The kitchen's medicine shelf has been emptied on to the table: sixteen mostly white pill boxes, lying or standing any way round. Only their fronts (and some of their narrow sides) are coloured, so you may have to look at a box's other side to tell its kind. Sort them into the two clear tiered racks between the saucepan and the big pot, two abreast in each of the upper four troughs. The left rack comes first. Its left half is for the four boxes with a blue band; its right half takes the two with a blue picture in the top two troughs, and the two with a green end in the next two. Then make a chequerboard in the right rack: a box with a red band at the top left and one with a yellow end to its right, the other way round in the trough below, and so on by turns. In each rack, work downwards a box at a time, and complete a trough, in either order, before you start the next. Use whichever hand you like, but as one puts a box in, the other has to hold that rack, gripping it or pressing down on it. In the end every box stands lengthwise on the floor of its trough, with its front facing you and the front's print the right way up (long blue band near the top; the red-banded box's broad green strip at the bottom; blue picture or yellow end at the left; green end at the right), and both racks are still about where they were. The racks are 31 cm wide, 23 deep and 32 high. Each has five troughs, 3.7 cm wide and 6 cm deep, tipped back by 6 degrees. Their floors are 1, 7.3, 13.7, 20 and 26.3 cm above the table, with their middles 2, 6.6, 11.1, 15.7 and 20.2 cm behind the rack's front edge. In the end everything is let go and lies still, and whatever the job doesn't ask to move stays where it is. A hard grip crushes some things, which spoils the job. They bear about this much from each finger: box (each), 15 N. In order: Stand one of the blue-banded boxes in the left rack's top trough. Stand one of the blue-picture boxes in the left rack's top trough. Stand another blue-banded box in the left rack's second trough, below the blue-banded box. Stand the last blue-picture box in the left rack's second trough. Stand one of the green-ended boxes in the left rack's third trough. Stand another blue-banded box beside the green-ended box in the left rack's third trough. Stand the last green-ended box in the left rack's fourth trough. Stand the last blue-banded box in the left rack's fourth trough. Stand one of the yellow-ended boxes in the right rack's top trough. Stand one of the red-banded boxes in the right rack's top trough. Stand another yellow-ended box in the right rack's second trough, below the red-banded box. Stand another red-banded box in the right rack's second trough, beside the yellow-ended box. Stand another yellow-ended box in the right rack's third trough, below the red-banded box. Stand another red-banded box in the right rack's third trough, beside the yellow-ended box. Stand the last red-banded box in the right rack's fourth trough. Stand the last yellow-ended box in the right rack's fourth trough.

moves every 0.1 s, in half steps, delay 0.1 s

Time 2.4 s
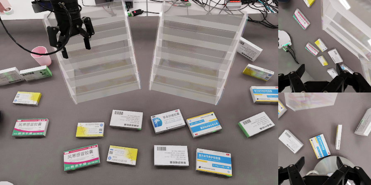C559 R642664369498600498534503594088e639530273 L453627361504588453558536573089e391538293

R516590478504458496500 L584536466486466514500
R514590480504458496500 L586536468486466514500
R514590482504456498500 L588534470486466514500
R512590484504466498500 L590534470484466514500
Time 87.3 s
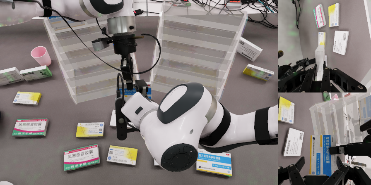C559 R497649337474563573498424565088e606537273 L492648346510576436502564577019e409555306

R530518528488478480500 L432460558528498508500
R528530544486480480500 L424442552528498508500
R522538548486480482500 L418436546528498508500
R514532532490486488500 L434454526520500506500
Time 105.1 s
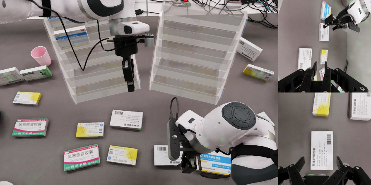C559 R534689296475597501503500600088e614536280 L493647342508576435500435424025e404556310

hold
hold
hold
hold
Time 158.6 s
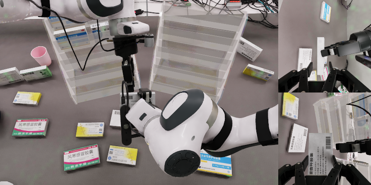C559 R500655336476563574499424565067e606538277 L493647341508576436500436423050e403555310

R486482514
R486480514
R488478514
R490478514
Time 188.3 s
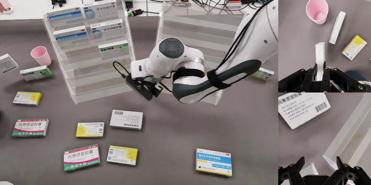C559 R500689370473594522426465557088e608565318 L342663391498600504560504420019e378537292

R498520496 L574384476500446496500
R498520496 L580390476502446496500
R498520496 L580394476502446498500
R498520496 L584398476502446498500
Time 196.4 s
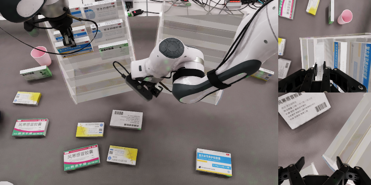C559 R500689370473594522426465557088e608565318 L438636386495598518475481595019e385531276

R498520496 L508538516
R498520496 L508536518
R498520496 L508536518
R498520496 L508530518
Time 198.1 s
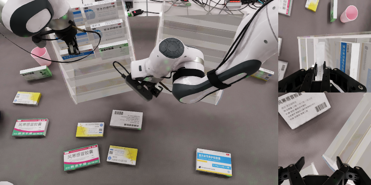C559 R500689370473594522426465557088e608565318 L439645387496598519474480595019e388532279

R498520496 L504504510
R498520496 L502498508
R498520496 L502494506
R498520496 L502492504
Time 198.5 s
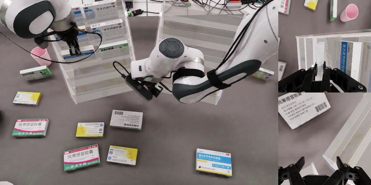C559 R500689370473594522426465557088e608565318 L439647388495598519474480595019e388533280

R498520496 L500496500
R498520496
R498520496
R498520496 L498500496
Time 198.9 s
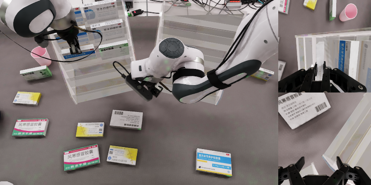C559 R500689370473594522426465557088e608565318 L439646388496598520474480594019e389533280

R498520496 L498500496
R498520496 L498500496
R498520496 L498500496
R498520496
R498520496
R498520496
R498520496
R498520496
R498520496 L500498500500500500507
R498520496 L500498500500500500507
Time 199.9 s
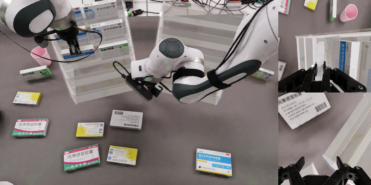C559 R500689370473594522426465557088e608565318 L439646388495598519474480594019e389533280

R498520496 L500498500500500500506
R498520496
R498520496
R498520496
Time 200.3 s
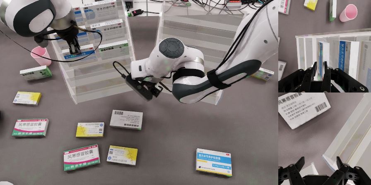C559 R500689370473594522426465557088e608565318 L439646388495598519474480594025e389533280

R498520496
R498520496
R498520496
R498520496
R498520496
R498520496
R498520496 L492462488
R498520496 L486426476498500498500
R498520496 L462422466
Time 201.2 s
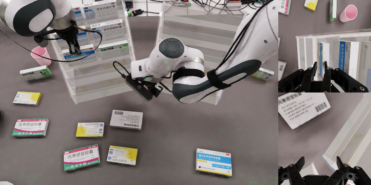C559 R500689370473594522426465557088e608565318 L439644387495598518474481595025e387532278

R498520496 L440432460496500498500
R498520496 L420460456
R498520496 L410486452496504498500
R498520496 L408504452496506498500
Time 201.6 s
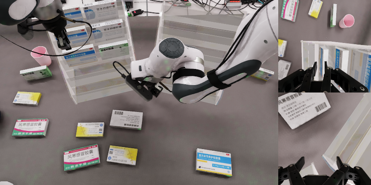C559 R500689370473594522426465557088e608565318 L430635383495599516471483594025e381530272

R498520496 L406510454496506498500
R498520496 L406512460498506498500
R498520496 L406514466498506498500
R498520496 L408518474498508496500
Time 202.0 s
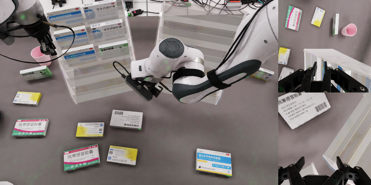C559 R500689370473594522426465557088e608565318 L417637378495599513471487595025e374529267

R498520496 L410522482500508496500
R498520496 L412530494500506496500
R498520496 L416534502502506496500
R498520496 L422540512502506496500
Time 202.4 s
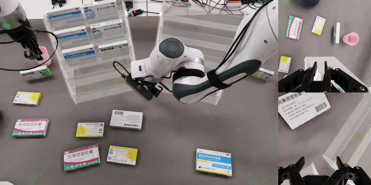C559 R500689370473594522426465557088e608565318 L403641376496599509472490595025e371528265

R498520496 L426544518502506496500
R498520496 L432550528500506496500
R498520496 L434556536
R498520496 L440562544
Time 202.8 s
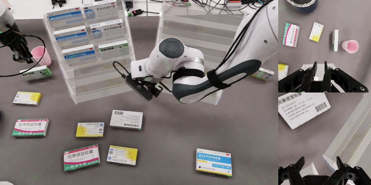C559 R500689370473594522426465557088e608565318 L392646378496600508474491596025e370529267

R498520496 L444566550498502496500
R498520496 L444566554
R498520496 L444566560498502496500
R498520496 L444566562
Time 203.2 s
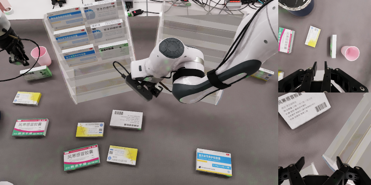C559 R500689370473594522426465557088e608565318 L383655382498600506474494596025e374530275

R498520496 L442568562498504498500
R498520496 L458550550
R498520496 L462548548
R498520496 L466546544
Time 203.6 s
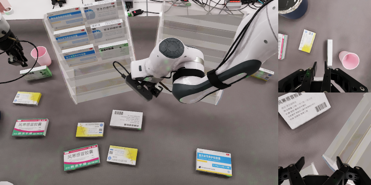C559 R500689370473594522426465557088e608565318 L377662387498600504474496597025e378533283

R498520496 L468544540502502496500
R498520496 L472536532
R498520496 L476534530
R498520496 L482532528
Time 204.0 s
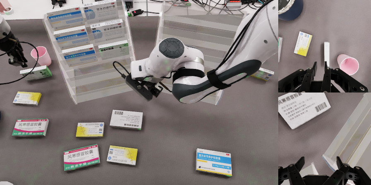C559 R500689370473594522426465557088e608565318 L373668391498600502475497597025e381535290

R498520496 L486532526
R498520496 L488532524
R498520496 L488530522502500498500
R498520496 L490530522
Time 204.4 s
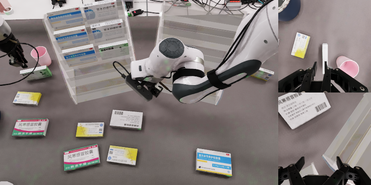C559 R500689370473594522426465557088e608565318 L371671392498600502475498597025e382537293

R498520496 L490530522e496516530
R498520496 L490528520e494514528
R498520496 L492522518504502496500
R498520496 L490516516
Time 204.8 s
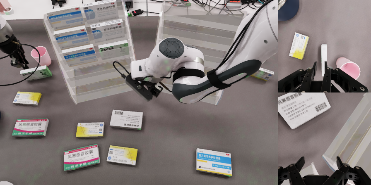C559 R500689370473594522426465557088e608565318 L370673392498600501474498597025e383538295

R498520496 L494512516504502496500
R498520496 L496510516504502496500
R498520496 L496510516504502496500
R498520496 L496510514
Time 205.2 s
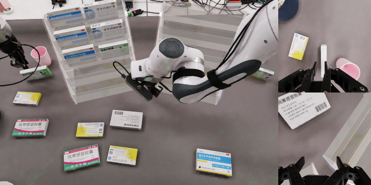C559 R500689370473594522426465557088e608565318 L370673393498600501475498597025e382538296

R498520496 L496510512
R498520496 L496508508
R498520496 L500506504
R498520496
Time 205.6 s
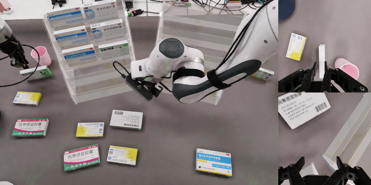C559 R500689370473594522426465557088e608565318 L369675394499600503475497597025e382539297

R498520496
R498520496
R498520496
R498520496
R498520496
R498520496
R498520496
R498520496
R498520496
R498520496
R498520496
R498520496
R498520496
R498520496
R498520496
R498520496 L502514500500500500525
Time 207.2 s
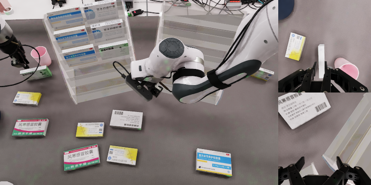C559 R500689370473594522426465557088e608565318 L370675395499600503475497597025e382539297

R498520496 L504530500500500500525
R498520496 L502530500500500500523
R498520496 L502540500500502502509
R498520496 L502544502
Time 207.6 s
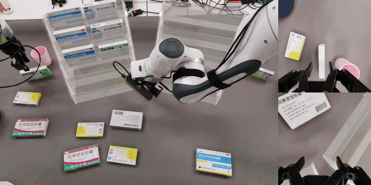C559 R500689370473594522426465557088e608565318 L370677394500600503475497597050e383540298

R498520496 L502546504
R498520496 L500538504
R498520496 L498534504
R498520496 L498530504
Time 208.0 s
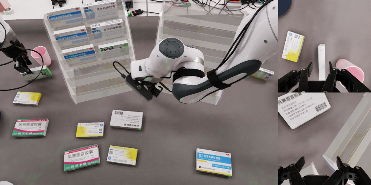C559 R500689370473594522426465557088e608565318 L370681394499600503475497597050e384542301

R498520496 L498530504
R498520496 L498530506
R498520496 L496532506
R498520496 L496528506
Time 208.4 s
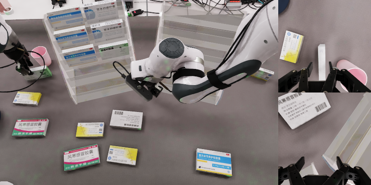C559 R500689370473594522426465557088e608565318 L371684394499600503475497597050e385543302

R498520496 L496524506
R498520496 L498518506
R498520496 L498514506
R498520496 L498512506
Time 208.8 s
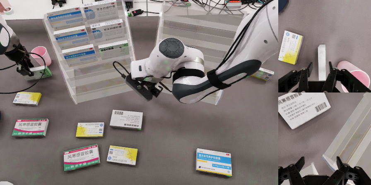C559 R500689370473594522426465557088e608565318 L370685394499600503475497597050e385543303

R498520496 L498512506
R498520496 L498510506
R498520496 L498508506
R498520496 L498504506
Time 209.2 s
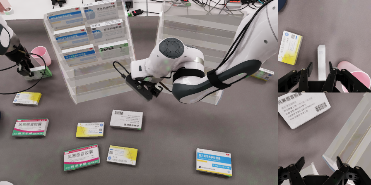C559 R500689370473594522426465557088e608565318 L370687394499600503475497597050e385544304

R498520496 L500502504
R498520496
R498520496
R498520496
